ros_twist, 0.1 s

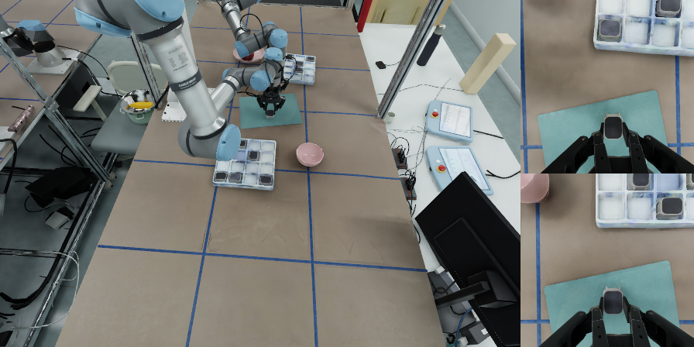R 412 -83 54, 0 0 -100, -100 0 0, 38. L 429 64 51, 0 0 -100, 100 -3 0, 38. Camera 408 -1126 995, -2 57 -82, 100 6 2

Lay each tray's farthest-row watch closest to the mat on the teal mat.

right_twist: {linear: {x: 0.000, y: -0.001, z: -0.038}, angular: {x: 0.00, y: 0.00, z: 0.00}}
right_gripper: {position: 0.000}
left_twist: {linear: {x: -0.002, y: 0.001, z: -0.037}, angular: {x: 0.00, y: 0.00, z: 0.00}}
left_gripper: {position: 0.000}
